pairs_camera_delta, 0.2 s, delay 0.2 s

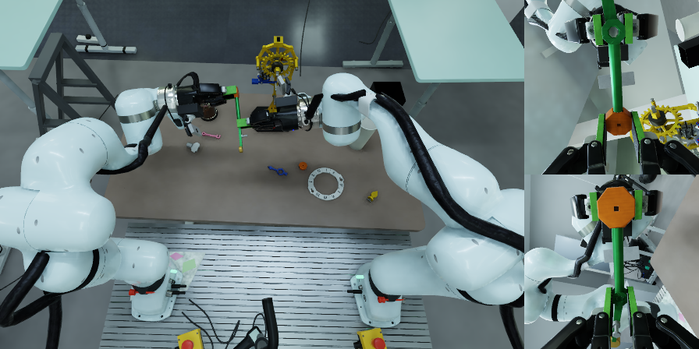R -58 -148 869, -99 11 11, 12 9 99, 20. L -85 -245 881, 99 -10 -10, 11 8 99, 32. Camera 1050, 1 -44 -90

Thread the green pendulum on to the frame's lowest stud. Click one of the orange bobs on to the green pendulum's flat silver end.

R: position x=+3 y=-4 z=+10 rotation rx=+0.9 ry=+2.9 rz=-4.9 grip=-19 | L: position x=+0 y=+0 z=+0 rotation rx=+0.3 ry=+0.0 rz=+0.0 grip=+12
